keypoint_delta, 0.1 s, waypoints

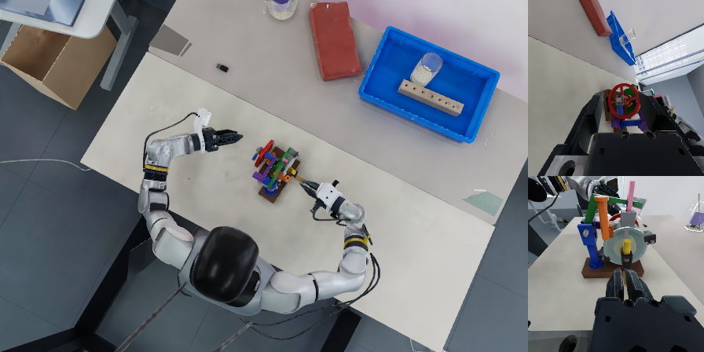R 113 1390 222, -78 30 56, 58 -2 82, 5. L -78 1350 359, 93 26 26, 35 -84 -42, 49. Camera 1468, 0 98 17, 100 0 0

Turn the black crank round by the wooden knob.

R489502490495459508490459501 L499502500503493499501501501
